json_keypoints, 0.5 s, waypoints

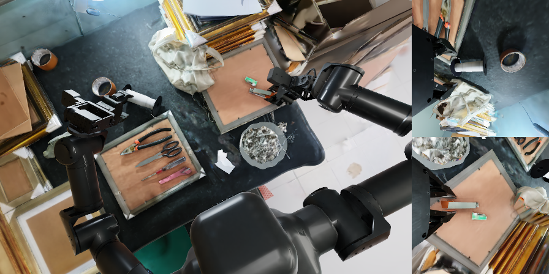R 387 -372 53, 31 30 -90, 71 -71 1, 31. L 559 146 147, 27 -46 -85, 54 -65 53, 71. Camera 225 -3 967, 13 -7 -99, -43 -90 0
{"right": {"points": [348.9, -407.8, 160.9, 368.4, -353.7, 52.5, 404.7, -390.1, 53.0]}, "left": {"points": [527.0, 201.7, 248.5, 583.9, 116.7, 171.0, 534.4, 176.3, 122.9]}}

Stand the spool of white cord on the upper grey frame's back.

{"right": {"points": [347.9, -407.5, 159.1, 366.4, -353.0, 50.6, 403.2, -390.1, 50.8]}, "left": {"points": [546.4, 200.2, 218.3, 603.7, 117.0, 138.8, 548.1, 173.8, 92.5]}}
